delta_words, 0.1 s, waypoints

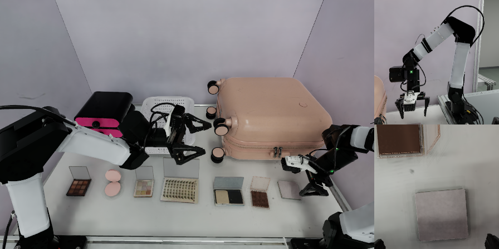R 397 605 370, -37 93 4, 17 2 99, 88. L 45 367 358, 94 -24 -24, -25 1 -97, 91. Camera 682, 0 67 75, 100 0 0

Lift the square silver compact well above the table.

R right 5 down 1 away 1 tipright 2 close 1 L right 2 down 3 away 1 tipaway 0 open 1
